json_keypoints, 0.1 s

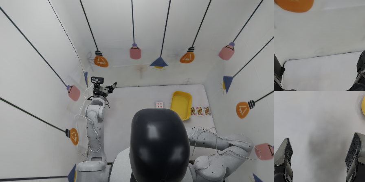R 316 -135 121, 47 17 -87, 35 -94 0, 87. L 556 246 339, 95 -14 -26, -14 -99 2, 120. Camera 15 35 1258, 45 1 -89, -2 -100 -2
{"right": {"points": [259.6, -155.3, 224.7, 297.1, -84.6, 120.5, 334.2, -185.3, 120.7]}, "left": {"points": [441.0, 262.4, 370.2, 545.7, 176.2, 339.9, 565.3, 315.0, 337.1]}}

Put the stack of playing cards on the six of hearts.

{"right": {"points": [258.4, -154.7, 224.9, 295.7, -83.6, 120.9, 332.6, -184.1, 120.6]}}
